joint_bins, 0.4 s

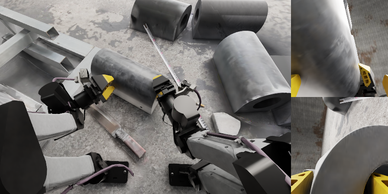R joints 26 82 9 64 3 78, 318 -32 129, 91 37 -17, -8 -26 -96, 60. L joints 28 90 18 53 77 -56, 303 155 138, 65 -75 -8, -15 -23 96, 94. Camera 57 4 559, 42 3 -91, 4 -100 -2

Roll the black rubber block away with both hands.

130 123 124 125 125 131 148 134 128 128 118 130 131 255
